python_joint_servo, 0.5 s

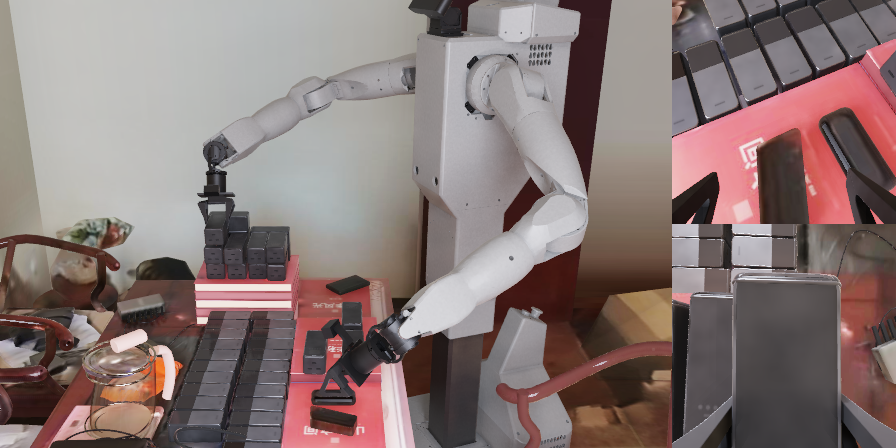R joints -71 -46 88 72 -34 -32 52, 702 -212 274, 11 41 -91, 95 -32 -3, 54. L joints 17 58 -30 -63 31 8 50, 607 521 159, 49 -50 -71, -71 -70 1, 78. Camera 1053 1762 996, -32 -88 -34, -94 34 0
right.servo_j([-1.243, -0.802, 1.544, 1.263, -0.589, -0.555, 0.912])
right.gripper.move(0.054)
left.servo_j([0.298, 1.016, -0.531, -1.106, 0.533, 0.132, 0.864])
left.gripper.move(0.078)

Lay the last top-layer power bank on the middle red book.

right.servo_j([-1.262, -0.813, 1.529, 1.279, -0.593, -0.565, 0.909])
right.gripper.move(0.014)
left.gripper.move(0.080)
